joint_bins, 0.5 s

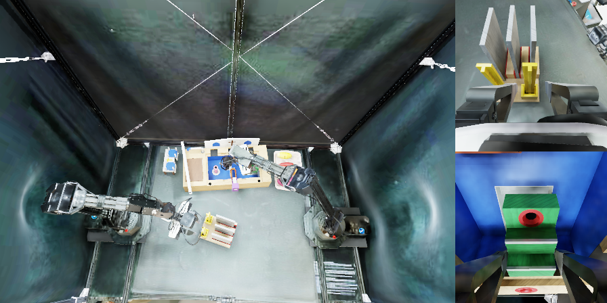R joints -32 40 -25 -17 97 -36, 289 -127 70, 6 -48 -87, 100 10 2, 50. L joints 1 -26 52 -33 23 44, -38 136 146, -22 -67 -71, -95 30 1, 38. Camera -198 29 1249, 43 -2 -90, 2 -100 3

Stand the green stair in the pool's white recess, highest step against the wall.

128 128 129 127 127 128 27 128 128 128 128 128 128 149
